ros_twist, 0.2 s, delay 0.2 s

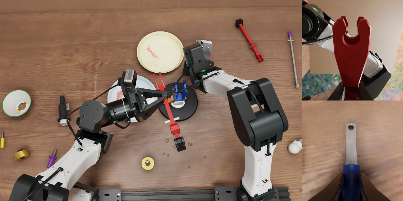R 494 -136 14, 63 -14 -76, -22 -98 0, 17. L 264 11 281, 26 -96 12, 4 13 99, 12. Camera 36 40 917, 32 1 -95, -2 -100 -1

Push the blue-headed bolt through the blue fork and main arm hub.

right_twist: {linear: {x: -0.054, y: -0.018, z: 0.073}, angular: {x: 0.01, y: 0.01, z: 0.58}}
right_gripper: {position: 0.000}
left_twist: {linear: {x: 0.093, y: -0.078, z: -0.008}, angular: {x: 0.32, y: -1.19, z: -0.06}}
left_gripper: {position: 0.000}
